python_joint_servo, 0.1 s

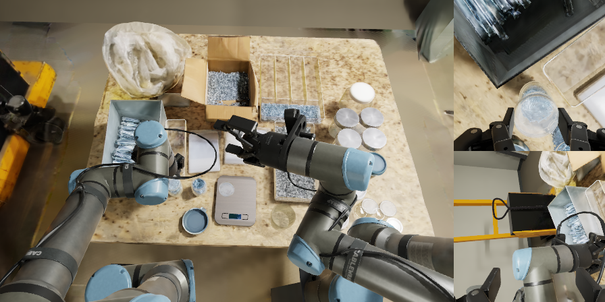R joints -31 -63 -139 4 96 88, 326 34 408, 42 85 -33, -14 -29 -95, 88. L joints -83 -78 -139 -55 89 -48, 332 202 83, 0 -1 -100, 82 -58 0, 55. Camera -14 20 1003, 45 0 -89, 2 -100 1
right.servo_j([-0.536, -1.104, -2.435, 0.075, 1.671, 1.541])
right.gripper.move(0.088)
left.servo_j([-1.454, -1.356, -2.424, -0.960, 1.558, -0.840])
left.gripper.move(0.055)

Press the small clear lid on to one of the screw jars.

right.gripper.move(0.087)
left.servo_j([-1.454, -1.365, -2.430, -0.946, 1.558, -0.840])
left.gripper.move(0.015)
